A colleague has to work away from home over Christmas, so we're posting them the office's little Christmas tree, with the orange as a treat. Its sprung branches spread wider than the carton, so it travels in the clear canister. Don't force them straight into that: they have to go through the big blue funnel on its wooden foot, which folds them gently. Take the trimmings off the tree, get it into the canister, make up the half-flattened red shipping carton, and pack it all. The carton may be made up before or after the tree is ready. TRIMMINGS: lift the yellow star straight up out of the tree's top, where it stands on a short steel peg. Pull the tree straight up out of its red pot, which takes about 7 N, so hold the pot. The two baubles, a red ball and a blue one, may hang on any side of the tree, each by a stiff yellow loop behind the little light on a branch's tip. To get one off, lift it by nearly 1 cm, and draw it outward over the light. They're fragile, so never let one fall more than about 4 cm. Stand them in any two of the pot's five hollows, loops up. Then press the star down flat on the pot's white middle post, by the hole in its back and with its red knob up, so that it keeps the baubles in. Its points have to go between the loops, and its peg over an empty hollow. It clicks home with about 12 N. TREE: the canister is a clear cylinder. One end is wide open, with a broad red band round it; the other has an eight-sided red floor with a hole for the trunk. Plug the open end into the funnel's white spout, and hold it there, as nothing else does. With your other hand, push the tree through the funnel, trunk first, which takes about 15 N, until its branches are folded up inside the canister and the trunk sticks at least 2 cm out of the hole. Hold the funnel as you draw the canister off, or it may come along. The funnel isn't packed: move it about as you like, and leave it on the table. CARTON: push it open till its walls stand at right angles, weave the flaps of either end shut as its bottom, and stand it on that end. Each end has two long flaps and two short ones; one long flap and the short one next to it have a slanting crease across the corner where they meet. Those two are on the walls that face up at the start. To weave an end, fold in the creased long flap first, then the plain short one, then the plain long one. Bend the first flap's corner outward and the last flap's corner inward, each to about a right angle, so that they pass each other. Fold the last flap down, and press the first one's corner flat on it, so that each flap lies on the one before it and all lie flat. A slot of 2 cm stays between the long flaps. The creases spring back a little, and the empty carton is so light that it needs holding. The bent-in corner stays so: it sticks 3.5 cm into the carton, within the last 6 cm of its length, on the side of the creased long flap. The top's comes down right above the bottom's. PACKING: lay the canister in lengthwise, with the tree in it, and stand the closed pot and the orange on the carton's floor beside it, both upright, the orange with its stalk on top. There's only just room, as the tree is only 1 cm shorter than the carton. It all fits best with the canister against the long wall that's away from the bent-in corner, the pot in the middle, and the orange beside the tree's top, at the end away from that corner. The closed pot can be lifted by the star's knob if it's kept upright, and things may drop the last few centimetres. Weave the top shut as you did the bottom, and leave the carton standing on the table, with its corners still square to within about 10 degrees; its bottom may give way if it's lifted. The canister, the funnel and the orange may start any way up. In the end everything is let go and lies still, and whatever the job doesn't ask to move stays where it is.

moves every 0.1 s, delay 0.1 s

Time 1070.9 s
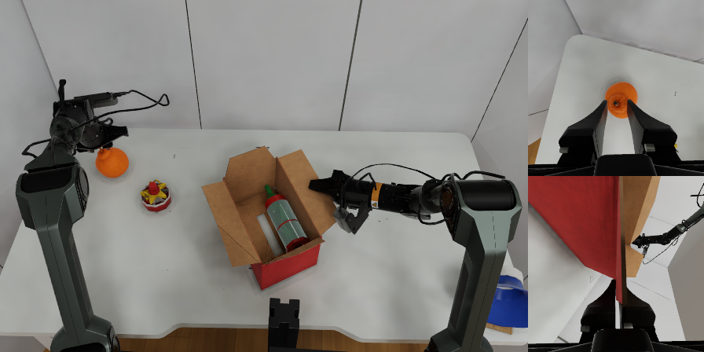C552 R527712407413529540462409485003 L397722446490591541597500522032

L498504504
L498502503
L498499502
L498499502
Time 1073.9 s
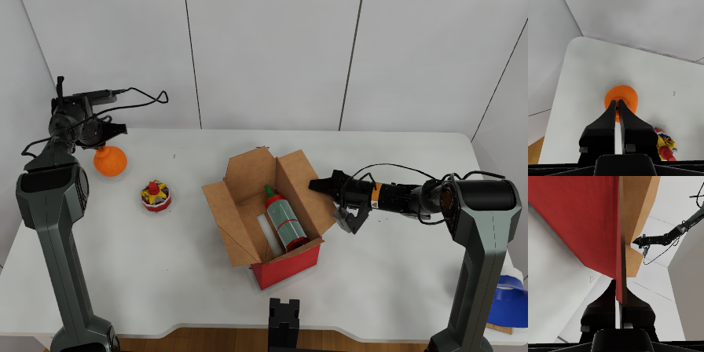C552 R527712407413529540462409485003 L397720446491591541598500522004

L518453490506503501497
L523456488506504501497
L524456488506504501497
L522460490506504501497
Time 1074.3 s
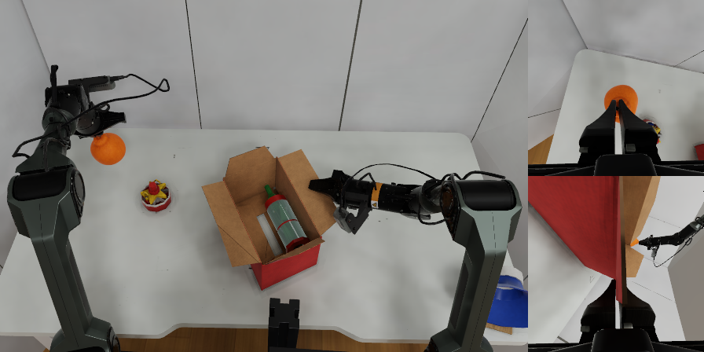C552 R527712407413529540462409485003 L401704443490588547598500519004

L519464492506503501497
L513476495504502500497
L508486498
L505493500
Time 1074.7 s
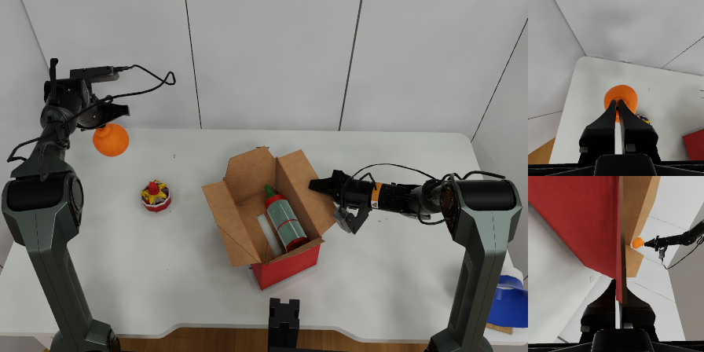C552 R527712407413529540462409485003 L405695440491585552599500517004

L505495500
L505495500
L505495500
L504494500
L504495500
L504495500
L504495500
L504496500
L504496500
L504496500
L504495501
L504495501
L503496501
L502496500
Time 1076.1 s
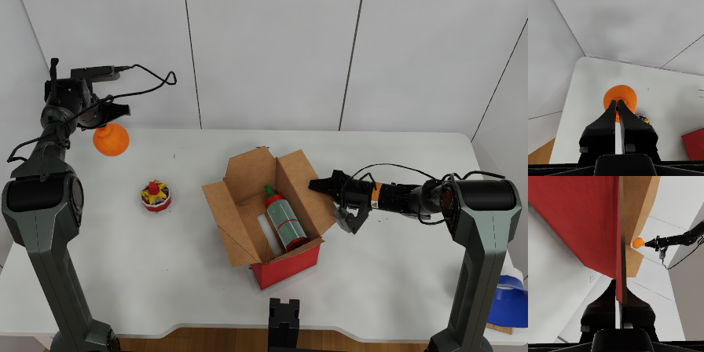C552 R527712407413529540462409485003 L406694440491585552599500516004

L502496500
L514494491500502500497
L526492482500503500497
L532491479501504500497
L533490478502503500497
L532490478502503500497
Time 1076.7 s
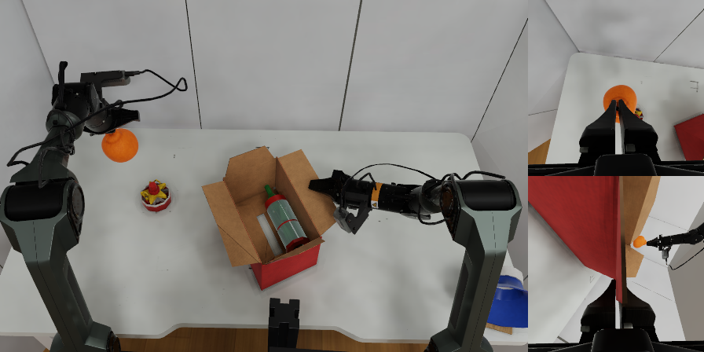C552 R527712407413529540462409485003 L413693435494586551599500513004

L530491479502502500497
L531491478502503500497
L532491477502503500497
L530491479502503500497
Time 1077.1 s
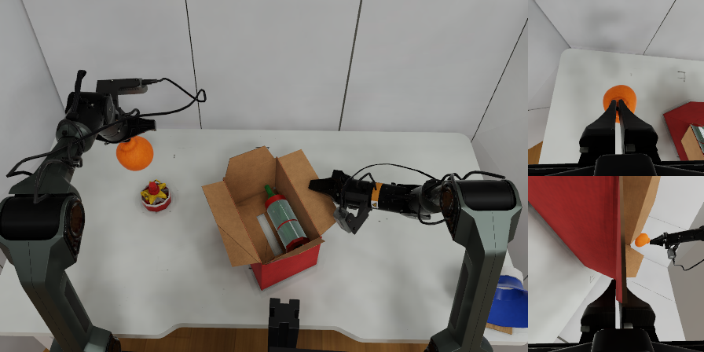C552 R527712407413529540462409485003 L425691425496585552600500508004

L530491479502502500497
L531491478502502500498
L530491478502502500498
L531491477502503500498
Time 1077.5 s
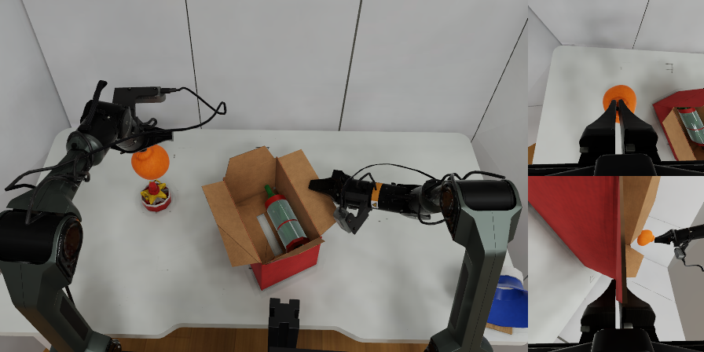C552 R527712407413529540462409485003 L436688417499585553600499504004

L532492476501503500498
L530493477
L530494476500502501498
L530494474500502501498
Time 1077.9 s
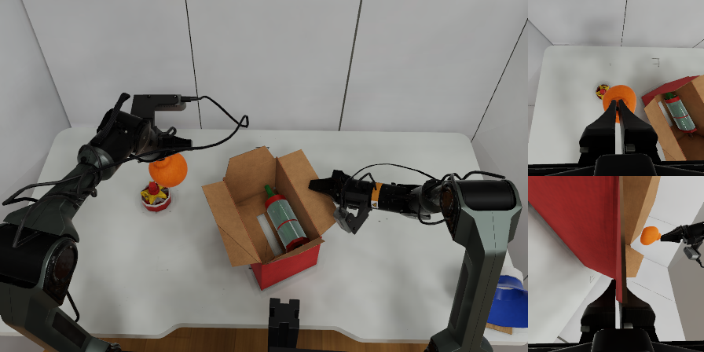C552 R527712407413529540462409485003 L446686411501584554600499500004

L528494475500502501498
L530494478500502501498
L533494482
L533495484499501501498
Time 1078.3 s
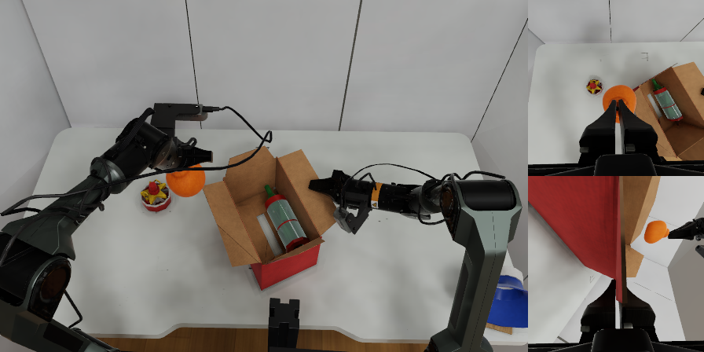C552 R527712407413529540462409485003 L458683402503584555600499495004

L535495492
L538495501
L534497505
L533499510499498501498
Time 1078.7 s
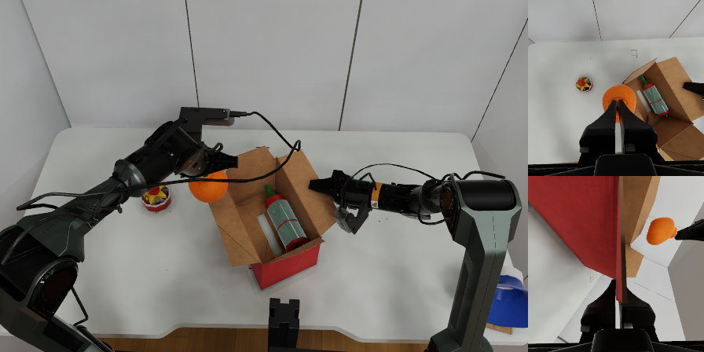C552 R527712407413529540462409485003 L471682398505584554600499493003

L534499515
L530499515
L531503517499496501498
L532508518498495501498
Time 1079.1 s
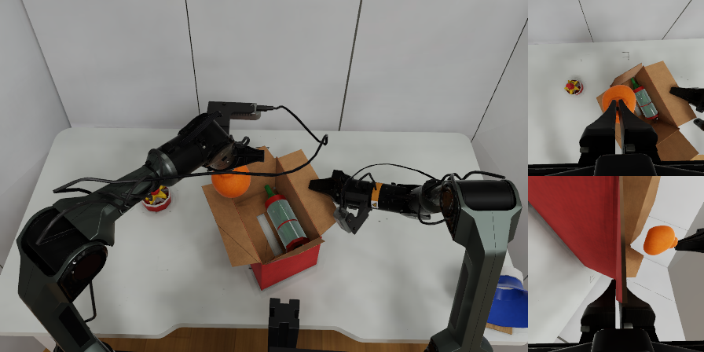C552 R527712407413529540462409485003 L483682402504585553600499493003

L523507514498496501498
L515513511497495501498
L510518510497494501498
L507524508496492501498
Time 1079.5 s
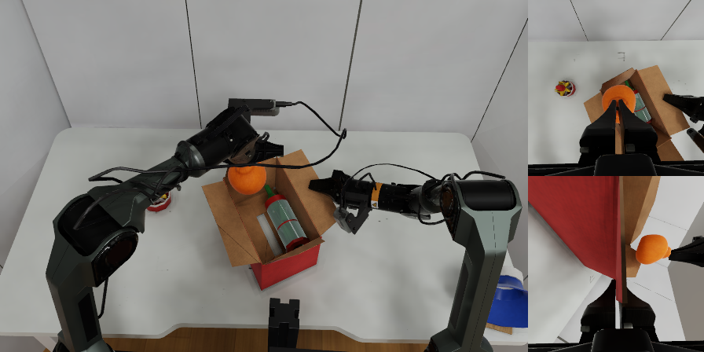C552 R527712407413529540462409485003 L490686406502586551600499497003

L505526506496493501498
L502519504497494500498
L501515504497495500498
L500513504498495500498
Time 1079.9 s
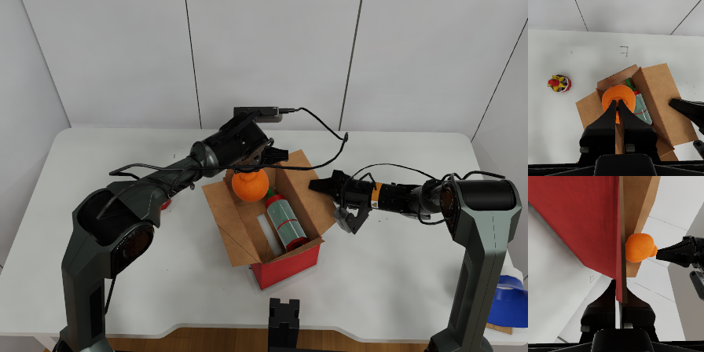C552 R527712407413529540462409485003 L492694408499589546600500503003

L500513504498495500498
L500511504498496499498
L500507504499497499498
L500507504500497499498
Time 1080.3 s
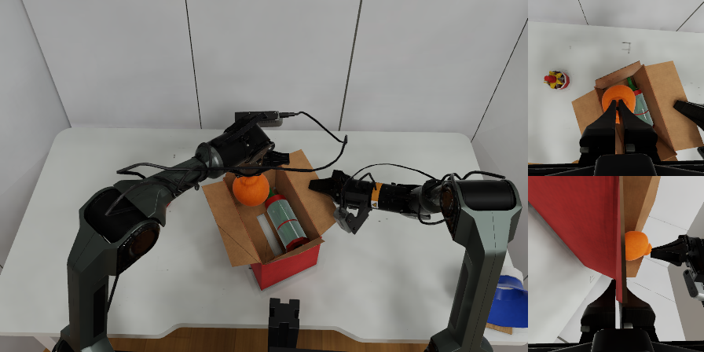C552 R527712407413529540462409485003 L492698408497590544600501506003

L500508504500497500498
L499510504499496500498
L498512503498496500498
L498509503499497500498
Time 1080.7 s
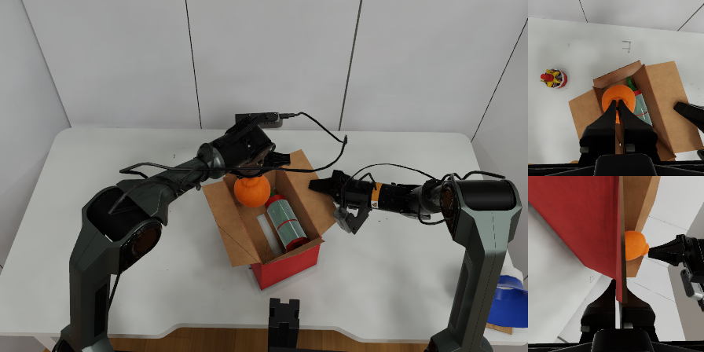C552 R527712407413529540462409485003 L493699408497590543600500508003

L499505503
L499504503
L499504502
L499504502
L499503502
L499504502
L499504502
L498503502
L498503502
L499503502
L499503502
L499503502
L497511504499497500498
L495518505499496500498
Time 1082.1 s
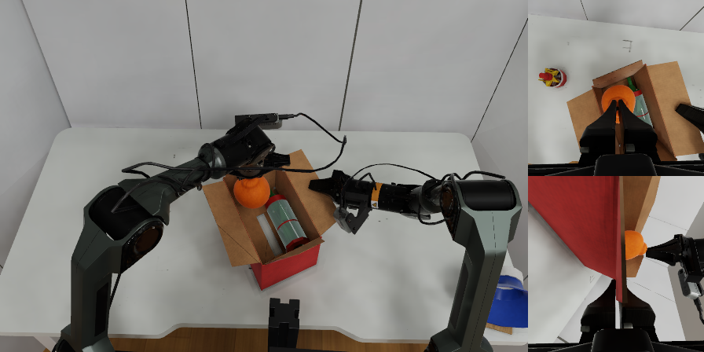C552 R527712407413529540462409485003 L493701408497590543600500509003

L495523506499496500498
L494525506499496501498
L495524506499496501498
L495522506499496501498
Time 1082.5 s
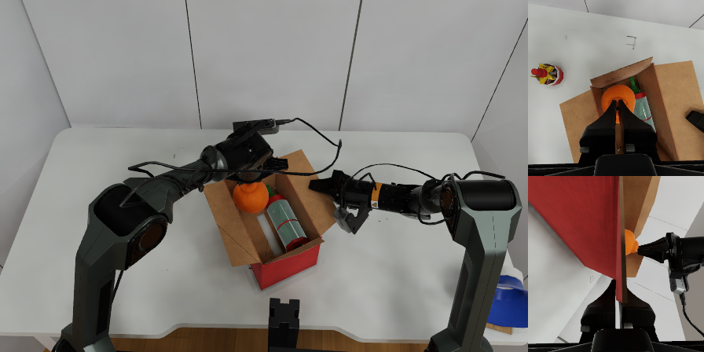C552 R527712407413529540462409485003 L492706409496591541599499512003

L495520505
L495519505
L495519504
L496518504
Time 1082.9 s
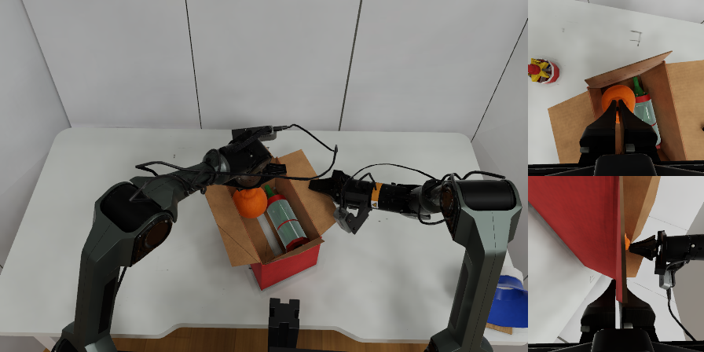C552 R527712407413529540462409485003 L491714410495592540599499515003

L496513503501499501498
L497512503
L498513503
L498511503
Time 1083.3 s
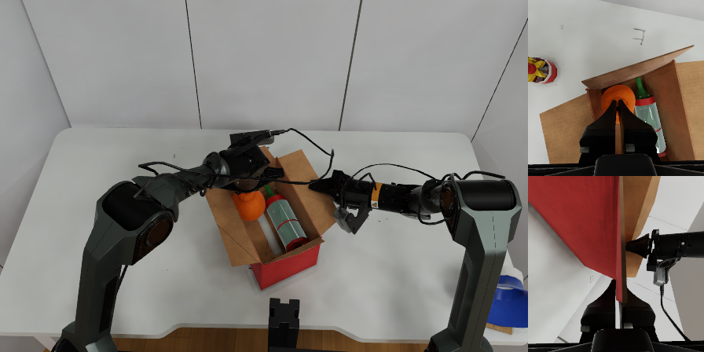C552 R527712407413529540462409485003 L490717411494591540599499516003

L498510502
L498510502
L498510502
L499510502
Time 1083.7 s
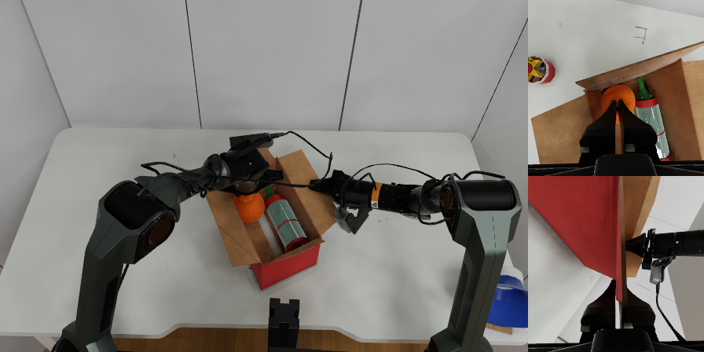C552 R527712407413529540462409485003 L489719411494591540599499516003

L499508502
L499505501
L498504501
L498504501
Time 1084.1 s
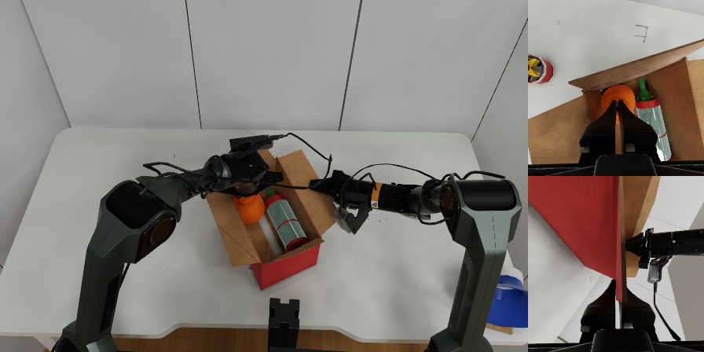C552 R527712407413529540462409485003 L489721411494591540599499516003

L498504501
L498503501
L498503501
L498503501
L498503501
L498503501
L498503501
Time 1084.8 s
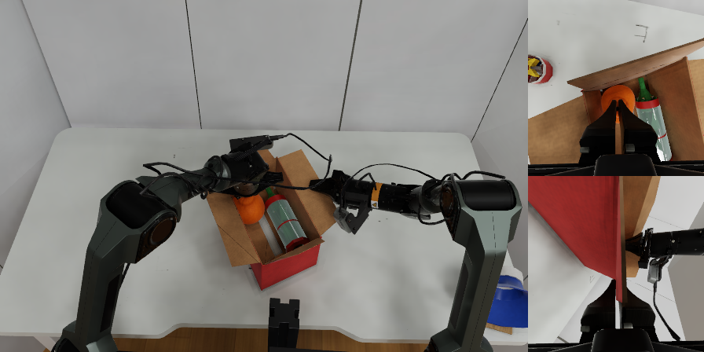C552 R527712407413529540462409485003 L489721411494591540599499517003

L499503501
L499502501
L499502500
L499502500
L499502500
L499502500
L499502500
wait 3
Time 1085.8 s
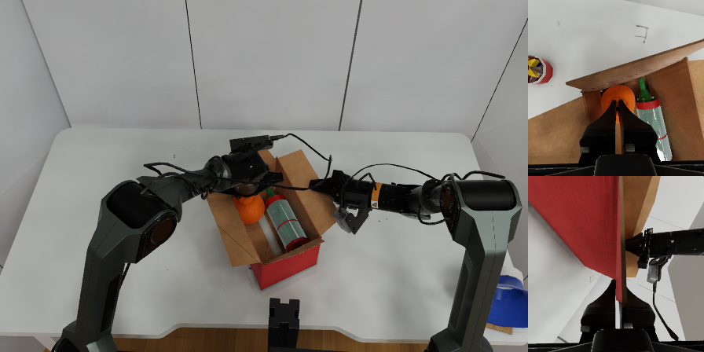C552 R527712407413529540462409485003 L489722411494591541599499517003

L499501500500499500520
L499501500500499500520
L500501499499499500513
hold
L501498499
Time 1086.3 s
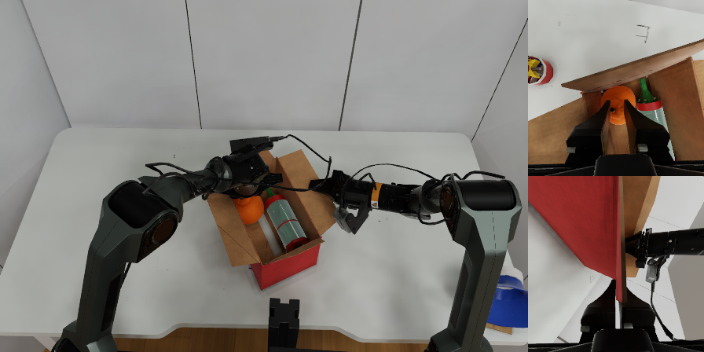C552 R527712407413529540462409485003 L489723412493591541599500517021

L501497499
L501497499
L501497499
L501497499
L501497499
L501497499
L501497499
L501497499
L501497499
L501497500
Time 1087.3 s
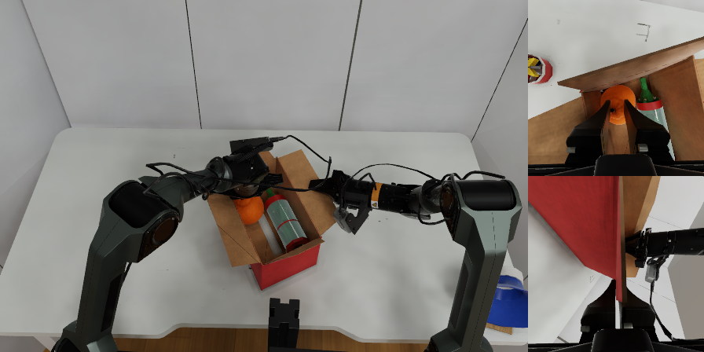C552 R527712407413529540462409485003 L489723411493591540599500517022

L500497500
L500497501
L500497500
L501497500
L501497500
L500498500
L500498501
L500491501501500500507
L500484500501500500507
L501475498
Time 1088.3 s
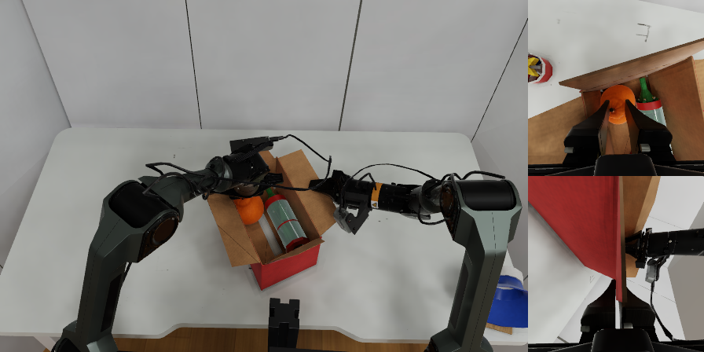C552 R527712407413529540462409485003 L489722411493591540598500517026

L502469497
L498459492499503500500
L495452487498505500500
L482460489497509500508
